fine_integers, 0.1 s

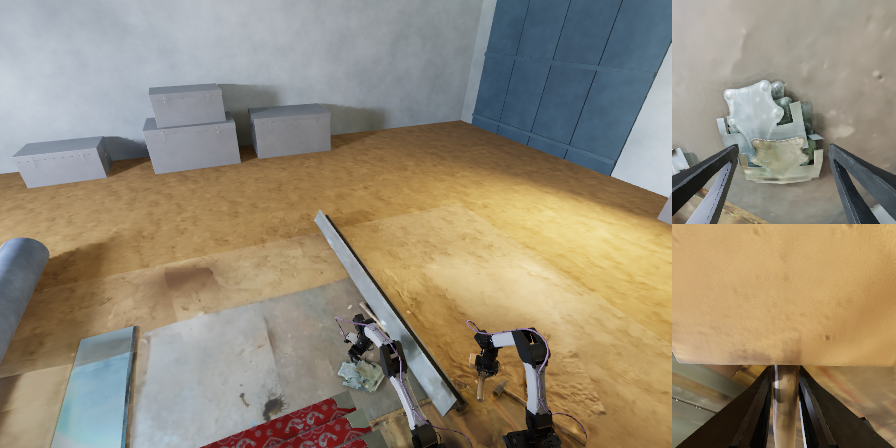R 337 -208 84, -2 1 -100, -55 -84 0, 25. L 525 383 101, 8 17 -98, 72 -69 -6, 89. Camera -596 656 1599, 84 -12 -52, -14 -99 0
33740,-20800,8375,-30049,8988,418,2491,52545,38274,10065,-27732,-11681,-2192,8945

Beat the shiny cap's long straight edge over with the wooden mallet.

33744,-20798,8376,-30048,9001,437,0,50695,37897,6957,-27682,-11544,-756,8958
